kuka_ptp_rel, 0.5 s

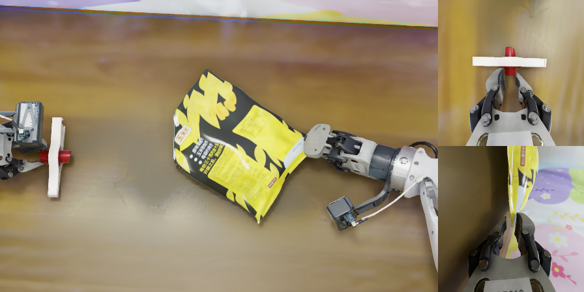R joints -64 -51 67 -75 -155 -10 -63, 511 -150 30, 32 90 -29, 10 28 96, 16. L joints -17 -46 68 -70 40 -46 35, 459 308 22, 7 -61 -79, -99 -12 0, 20. Camera 178 -16 1055, 30 2 -96, 6 -100 0

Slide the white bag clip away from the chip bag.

R: GRIP(12.6)
L: PTP_REL {A1 -2.24, A2 -1.22, A3 -0.09, A4 -6.06, A5 -9.11, A6 3.37, A7 -8.88}
L: GRIP(0.0)
